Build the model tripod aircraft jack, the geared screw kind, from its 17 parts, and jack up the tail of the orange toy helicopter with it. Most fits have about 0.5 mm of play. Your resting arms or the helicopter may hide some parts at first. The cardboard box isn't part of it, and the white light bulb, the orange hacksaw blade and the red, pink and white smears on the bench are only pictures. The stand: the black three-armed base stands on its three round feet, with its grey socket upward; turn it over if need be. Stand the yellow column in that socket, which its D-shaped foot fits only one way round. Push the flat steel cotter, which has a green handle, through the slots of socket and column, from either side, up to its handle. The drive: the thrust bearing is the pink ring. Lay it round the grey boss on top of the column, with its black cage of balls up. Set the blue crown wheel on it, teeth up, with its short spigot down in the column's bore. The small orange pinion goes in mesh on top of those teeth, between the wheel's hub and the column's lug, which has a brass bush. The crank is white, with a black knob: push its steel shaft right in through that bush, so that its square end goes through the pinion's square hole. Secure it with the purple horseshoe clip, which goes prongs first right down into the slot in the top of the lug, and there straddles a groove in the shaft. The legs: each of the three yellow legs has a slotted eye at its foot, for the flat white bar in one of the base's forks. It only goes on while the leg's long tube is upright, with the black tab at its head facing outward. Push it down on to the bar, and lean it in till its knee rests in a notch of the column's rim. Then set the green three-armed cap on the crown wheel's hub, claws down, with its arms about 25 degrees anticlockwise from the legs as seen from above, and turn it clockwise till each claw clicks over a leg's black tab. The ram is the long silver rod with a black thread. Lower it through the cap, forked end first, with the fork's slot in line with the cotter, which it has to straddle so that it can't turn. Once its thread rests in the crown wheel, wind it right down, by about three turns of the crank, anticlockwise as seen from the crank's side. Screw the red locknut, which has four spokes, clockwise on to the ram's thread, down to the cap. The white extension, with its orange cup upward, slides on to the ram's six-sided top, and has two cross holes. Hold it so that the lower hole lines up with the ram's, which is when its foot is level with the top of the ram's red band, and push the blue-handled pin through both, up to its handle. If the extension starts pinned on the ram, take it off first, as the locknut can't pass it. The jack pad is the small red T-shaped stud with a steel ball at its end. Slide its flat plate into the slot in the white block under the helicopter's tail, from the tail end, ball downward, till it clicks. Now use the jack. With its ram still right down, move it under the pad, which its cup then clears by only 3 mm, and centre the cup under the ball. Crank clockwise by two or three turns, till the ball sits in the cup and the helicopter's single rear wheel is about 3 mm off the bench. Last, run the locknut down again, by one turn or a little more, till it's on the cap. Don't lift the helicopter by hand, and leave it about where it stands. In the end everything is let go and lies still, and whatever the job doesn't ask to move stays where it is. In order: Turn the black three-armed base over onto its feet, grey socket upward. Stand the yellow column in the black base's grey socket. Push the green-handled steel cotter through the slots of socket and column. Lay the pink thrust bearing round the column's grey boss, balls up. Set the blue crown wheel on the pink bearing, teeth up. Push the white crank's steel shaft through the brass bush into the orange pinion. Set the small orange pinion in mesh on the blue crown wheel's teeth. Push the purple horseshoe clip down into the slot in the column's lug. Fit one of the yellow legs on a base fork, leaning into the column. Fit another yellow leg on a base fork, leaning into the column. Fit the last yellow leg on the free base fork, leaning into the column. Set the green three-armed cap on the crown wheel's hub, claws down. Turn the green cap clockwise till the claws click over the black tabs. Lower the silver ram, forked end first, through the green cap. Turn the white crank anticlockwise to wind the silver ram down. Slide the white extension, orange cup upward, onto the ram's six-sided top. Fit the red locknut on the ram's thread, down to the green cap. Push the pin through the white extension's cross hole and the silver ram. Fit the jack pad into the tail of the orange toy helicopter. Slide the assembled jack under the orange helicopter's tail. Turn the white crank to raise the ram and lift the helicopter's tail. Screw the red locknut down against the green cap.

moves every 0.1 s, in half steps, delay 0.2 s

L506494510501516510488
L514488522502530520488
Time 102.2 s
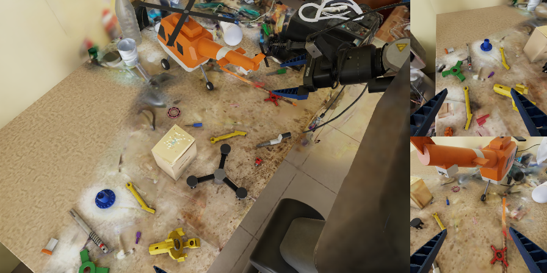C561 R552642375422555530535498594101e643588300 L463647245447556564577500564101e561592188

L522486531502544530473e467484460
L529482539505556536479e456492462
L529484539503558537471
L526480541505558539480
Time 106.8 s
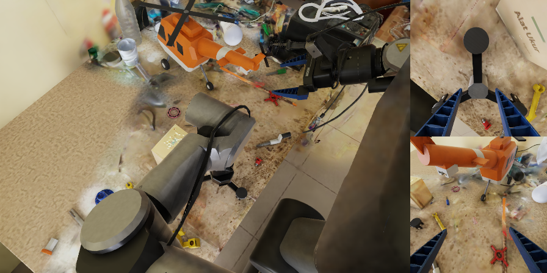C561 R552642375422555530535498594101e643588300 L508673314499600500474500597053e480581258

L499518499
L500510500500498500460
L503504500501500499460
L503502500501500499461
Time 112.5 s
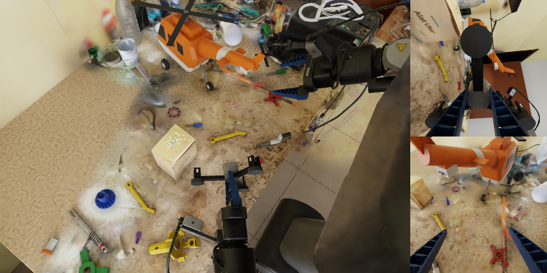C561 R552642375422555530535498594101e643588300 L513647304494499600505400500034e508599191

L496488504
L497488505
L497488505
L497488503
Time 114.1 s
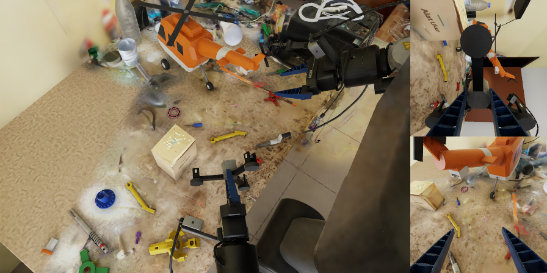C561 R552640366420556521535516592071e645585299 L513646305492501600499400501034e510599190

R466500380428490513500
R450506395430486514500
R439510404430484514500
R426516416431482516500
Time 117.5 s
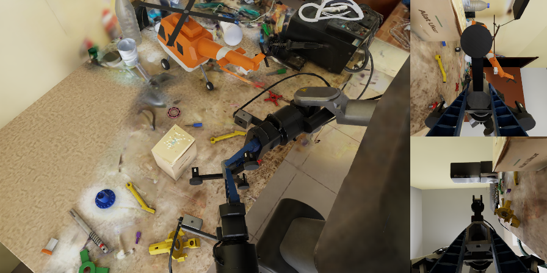C561 R512646307417501444501600500034e617608323 L512646305492500600499400500034e509599190

L501506499
L501506499
L501506499
L503506482
L502506463
L499510445498516515500
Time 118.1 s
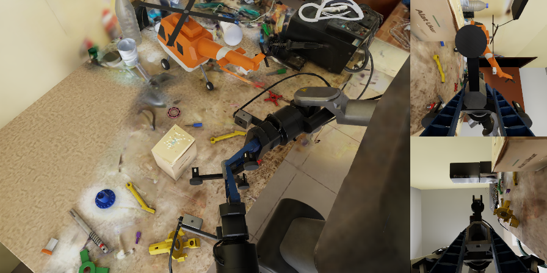C561 R512646307417501444501600500034e617608323 L512645305492499600499400499045e509598190

L499512439497530530500
L486518451496542544500
L484520466497550551500
Re505496514 L477518475498552555494
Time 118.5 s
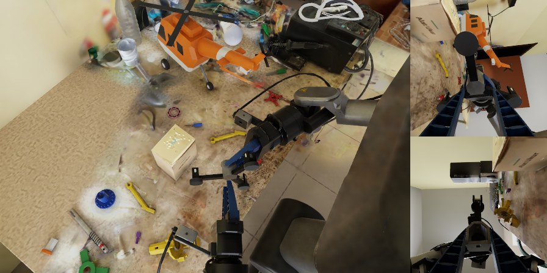C561 R512646307418501443501600500034e617608323 L512644297502498600509400497045e503594187

Re505496514 L476518473497550554494
R499502496514492506490 L476518473497550554500
R496504498529488512490 L473518473498550555500e446460529
R494506500543484518490 L473520473498550555500e451460530
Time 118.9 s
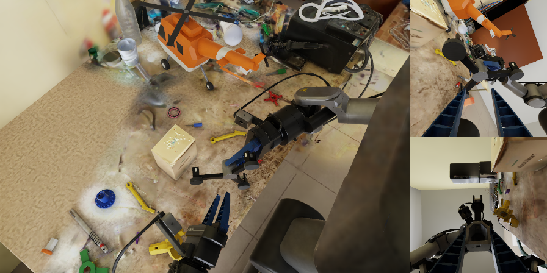C561 R512647307418502443501600502034e617607325 L509646291541506591546412486040e485586194

R493506501552482523490 L469522474498548555500
R493508501557480525490 L469524474498548555500
R491508502557480525490 L470526473498550555500
R490512501557480525490 L473528473500550554500
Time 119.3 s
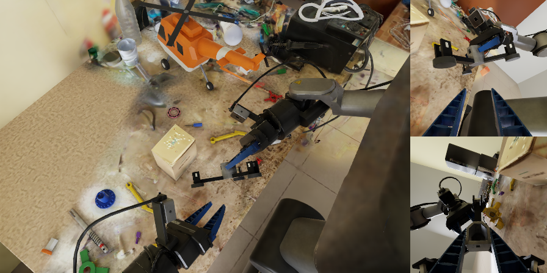C561 R512649307423510437489595529034e616607329 L506649286563524574565431467040e476578200

R490514501555480526490 L470528476500550554500
R491528502554480524490 L472534474500550554500
R491538502555480523490 L470536476500548554500e482468524
R491548502557480525490 L472540474500548554500e485472522
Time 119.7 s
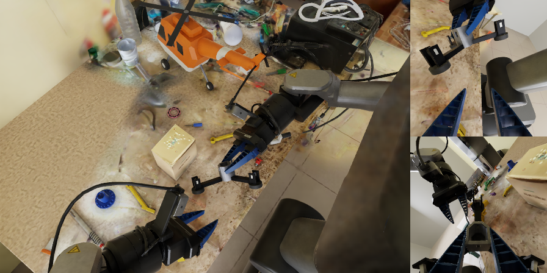C561 R511653308430526434464568564034e615607333 L501655280571554545568461438040e468568208

R490552501557480525490 L470540478501550552500
R490556501555482523490 L470540478501550552500
R490556501555482523490 L473540476501550552500
R493544501543486518490 L476538476501550550500
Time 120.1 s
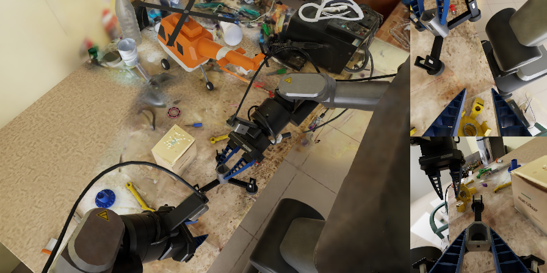C561 R510664309433541438445530578034e613607334 L496663274557579520552484416040e464562214

R494532500530488513490 L474538477501552550500
R496516498514494506490 L481530482502542541500
R497504497 L488520487501530528500e503520500
R494496500 L493512493499516514500e505524488
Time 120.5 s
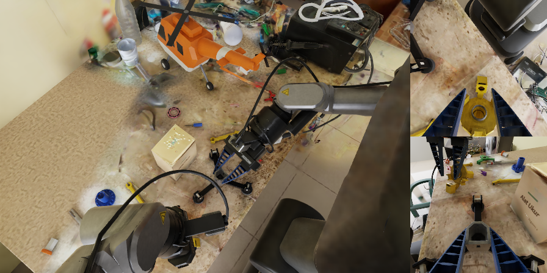C561 R509673310434550444436501577034e612607332 L490671270529596505522498402040e462557221

R494496500 L503506497
R494496500
R494496500
R494496500
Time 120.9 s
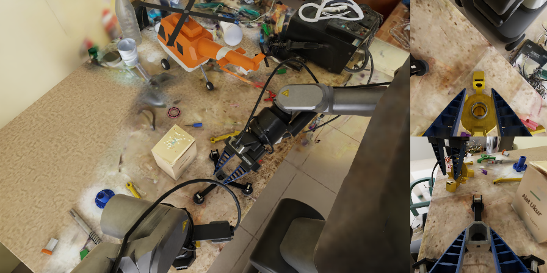C561 R509673309434550444436501576034e612608332 L489672268520598502512500401040e462559221

R496496498
hold
hold
hold
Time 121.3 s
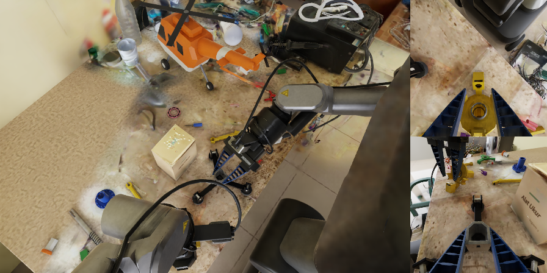C561 R508673309434550444436500576034e612608332 L489672268520598502512500401040e462560221

hold
R500506500 L501520501
R500510500 L504538502499496501500
R501512501 L510538499
R500510500 L510528499e510532496
R499512501 L506522500e510528491
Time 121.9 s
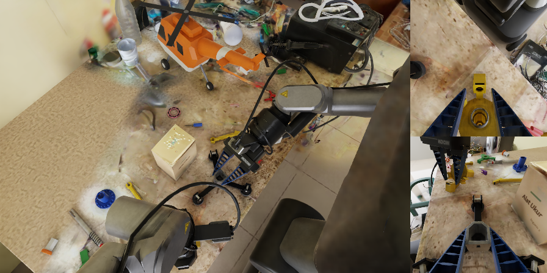C561 R508674309434550444435500576034e611608332 L489677269520598502513500401040e463563222

R499512501 L506518500
R501508501 L504508502500500500461
R501502501 L503502503500502500461
L501500501501502499475
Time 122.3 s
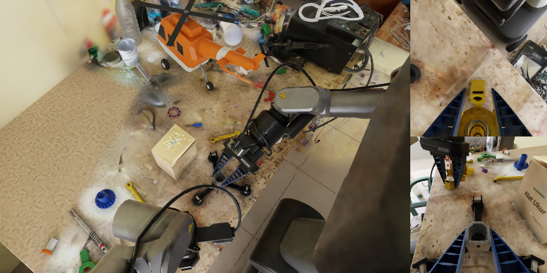C561 R508676309434550444435500576034e610608331 L490681268520598502514499401033e464567222

L501500501501500499480
L501500501500498500480
L500500500500500500480
hold
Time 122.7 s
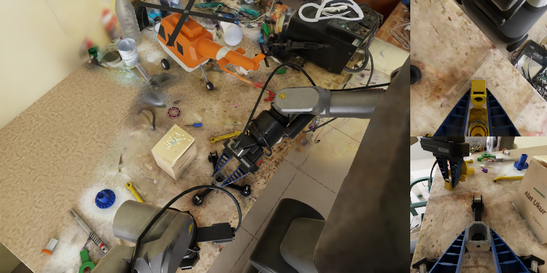C561 R508676309434550444435500576034e610608331 L490681269520598502514500401021e465567222

hold
hold
hold
R500502500500500500514 L500482500
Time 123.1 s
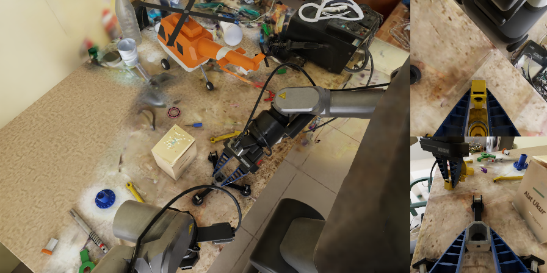C561 R508676309434550444435500576034e610608331 L490681269520598502513500401021e464567221

R500500500500500500514 L500464500
R511492509500500500512 L513430526506492486490
R526486520 L527404551513486472490
R556476542496500504500 L531396574519480464490
R577464557491500511500 L539400583522478459490e503490473
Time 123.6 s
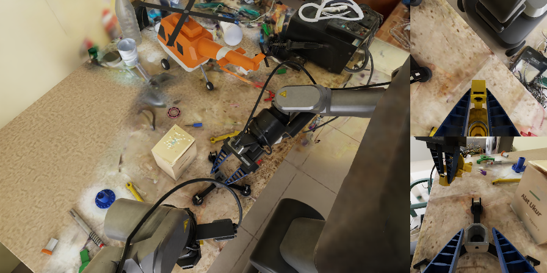C561 R509674310433549444436500577046e612608332 L493672271527596505517501401021e463563219

R596464575485502516500 L544414592524474452490e508520479
R602462578480502520500 L550426595523472445490
R585476569484502515500 L554440600525470443490
R564484551490502509500 L557446604526470442490
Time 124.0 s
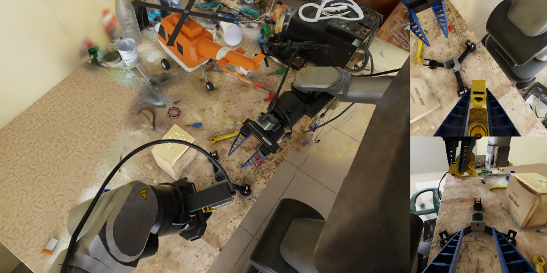C561 R523664322428535440435499576046e620604335 L502653288554580526534508406021e464562215

R534494523494500502500 L558468601525470441490
R515504508 L558486601526470439490
R506506498 L549502579520476450490e568610525
R504504499e505492514 L536510559514482464490e564586526
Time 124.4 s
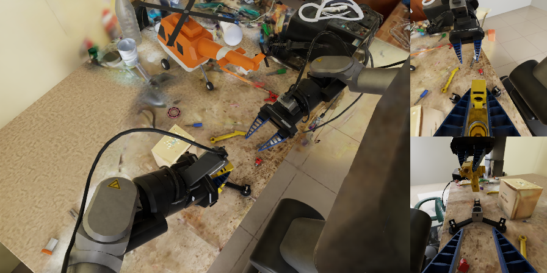C561 R533661330426526438436500577046e623601338 L513644309572546552555506417021e470577217

R503504497e505492514 L515506532508490482490
R504508496 L506498510502496493490
R503506497 L500494503
R503504500 L501496501
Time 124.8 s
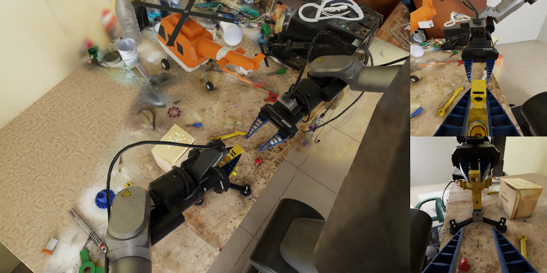C561 R533661330426526438436500577046e623601339 L519645319574526562564501423021e480592221

R503504500 L501496501
R503504497 L501496501
R503504497 L501496501
R504506499 L501496501
R504506499 L501496501
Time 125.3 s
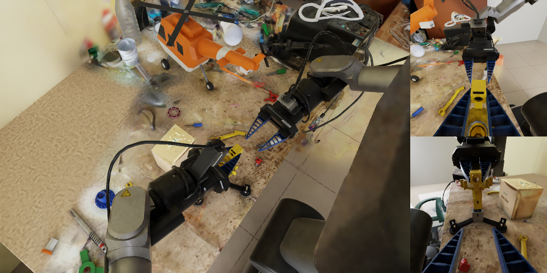C561 R533660330426526438436500577046e623601339 L519645319574526562565500424021e480592221

R504506499
R503506497
R503506497
R503504497
R503504497
R503506497 L500502500
R504506499 L499506499499500499490
R504506499 L499508499
R503504497 L499510499
R503504497 L500510500497500500490
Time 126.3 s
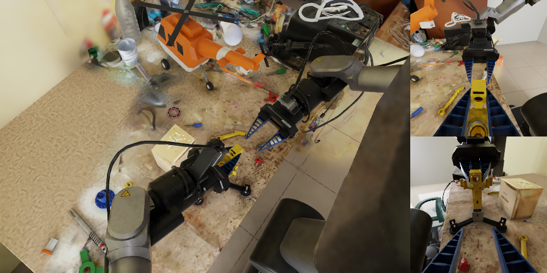C561 R533661330426526438436500577046e623601339 L519645319574526562565500424021e480592221

R503506497 L500508500
R504506499 L500508500
R504506499 L500510500
R503504497 L501510499
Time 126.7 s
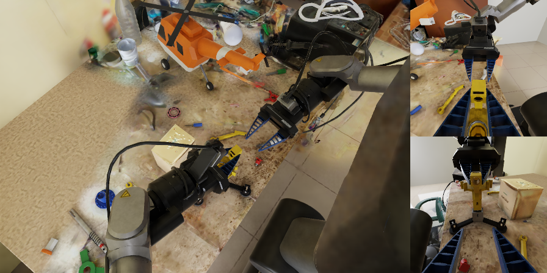C561 R533661330426526438436500577046e623601339 L518647319574526562565498424021e480592221

R503504497 L503510500
R503506497 L501510499
R504506499 L503508497
R504506499 L501506499
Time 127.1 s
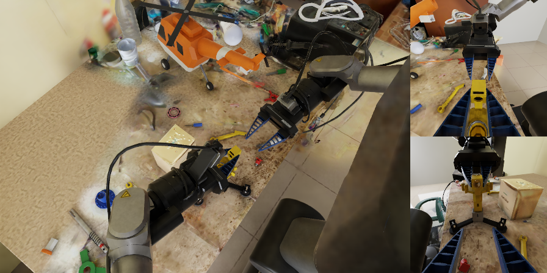C561 R533660330426526438436500577046e623601339 L518648319574526562565499424021e480593222

R503506497 L501506499
R503506497 L501504499
R503504497 L501504499
R503504497 L501504499
R503504497 L501504499
R504506499 L501504499
R504506499 L501504499
R504506499
R503504497
R503504497
R503504497
R504504499
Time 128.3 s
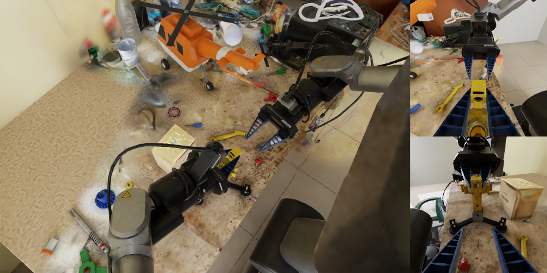C561 R533661330426526438436500577046e623601339 L519649319574527562565498424021e481593222

R504504499 L500506500
R503504497 L500512500
R503504497 L500512500
R503504497 L500510500
R501504499 L500508500
R501504499 L500508500
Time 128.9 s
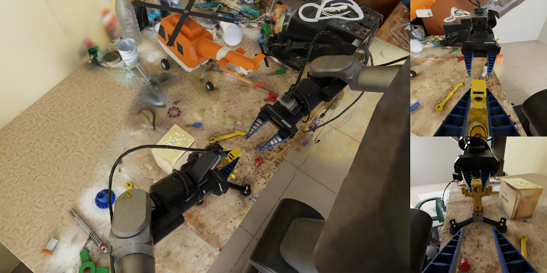C561 R533661330426526438436500577046e623601339 L519651319574527562565499424021e482594223

L500508500
L500506500
L500506500
L500508500
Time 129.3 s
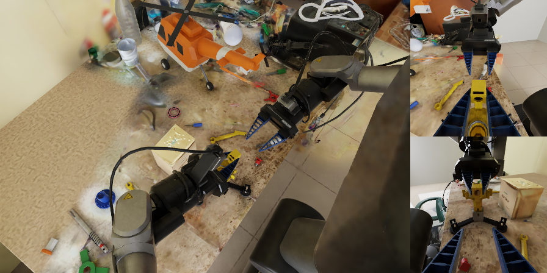C561 R533661330426526438436500577046e623601339 L519653319574527562565499424021e482595224

L500508500
hold
L500504500
L500506500
